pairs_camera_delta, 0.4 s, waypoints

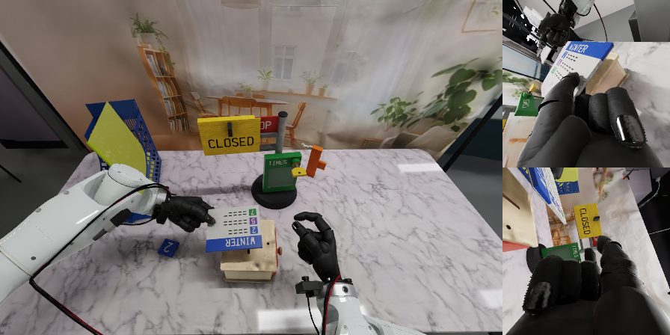R 108 125 515, -46 -88 -8, -28 23 -93, 23, tips 19 -122 196, 20 -155 194, -3 -121 122, 12 -123 89, 27 -118 103. L -93 143 586, 98 11 -16, 6 61 79, 6, tips -3 133 209, -14 145 195, -22 118 121, -8 119 114, 8 117 107. Camera 704, 0 -68 -73

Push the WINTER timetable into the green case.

R: position x=+0 y=+0 z=+0 rotation rx=+0.0 ry=+0.0 rz=+0.0 grip=+3 thumb thumb_x=+0 thumb_y=+0 thumb_z=+0 index index_x=+0 index_y=+0 index_z=+0 | L: position x=-11 y=-27 z=-15 rotation rx=+16.5 ry=-5.3 rz=-22.7 grip=-6 thumb thumb_x=+0 thumb_y=+0 thumb_z=+0 index index_x=+0 index_y=+0 index_z=+0
